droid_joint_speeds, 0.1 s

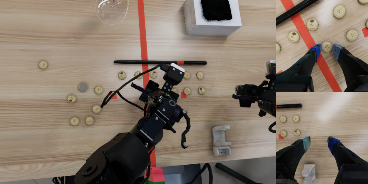R joints -6 40 -10 92 41 -13 -48, 287 -262 93, 49 -3 -87, -6 -100 0, 33. L joints -25 -3 61 55 -31 18 35, 301 -28 12, 43 -23 -87, -48 -88 -1, 23. Camera 151 201 701, 20 -24 -95, -6 -97 23

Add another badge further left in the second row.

[0.00, 0.00, 0.00, 0.00, 0.00, 0.00, 0.00, 0.63, 0.03, -0.06, 0.02, 0.06, 0.05, 0.05, -0.03, 0.84]
